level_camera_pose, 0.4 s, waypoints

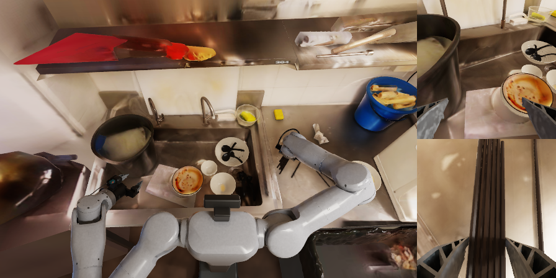R 399 1092 602, 20 94 28, 81 0 -59, 37. L -370 968 420, 35 56 75, 91 -1 -41, 78. Camera 1302, -2 83 55, 100 3 0
R600773400520594528581500441037 L408742355535556575591499459078

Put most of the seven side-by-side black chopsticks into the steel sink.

R581773407524585546582508443000
